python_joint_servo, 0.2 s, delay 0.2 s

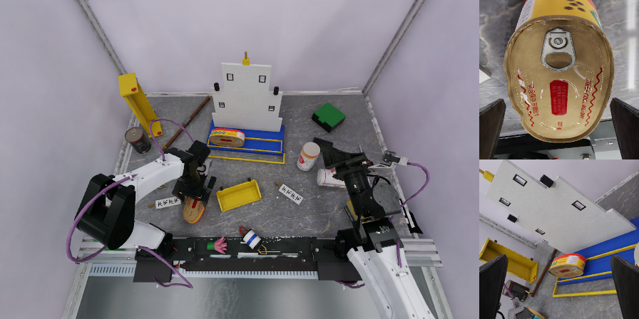R joints 11 15 16 6 2 53, 247 -234 270, 98 15 12, 19 -59 -79, 83. L joints -27 85 47 -53 0 -11, 169 214 49, -1 0 -100, -26 -97 0, 84. Camera -108 16 857, 49 3 -87, 1 -100 -3
right.servo_j([0.197, 0.255, 0.276, 0.104, 0.043, 0.917])
right.gripper.move(0.083)
left.servo_j([-0.467, 1.482, 0.825, -0.916, -0.004, -0.196])
left.gripper.move(0.084)

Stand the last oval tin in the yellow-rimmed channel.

right.gripper.move(0.084)
left.servo_j([-0.465, 1.540, 0.750, -0.786, -0.004, -0.200])
